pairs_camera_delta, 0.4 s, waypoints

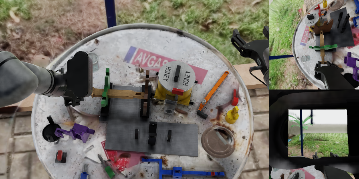R 273 -130 765, -12 -70 70, 99 -12 5, 66. L -152 5 909, 21 10 97, -6 99 -9, 36. Camera 846, 0 -51 -86

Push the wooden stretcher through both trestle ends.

L: position x=-4 y=+0 z=+1 rotation rx=+0.0 ry=-0.8 rz=+0.0 grip=-36
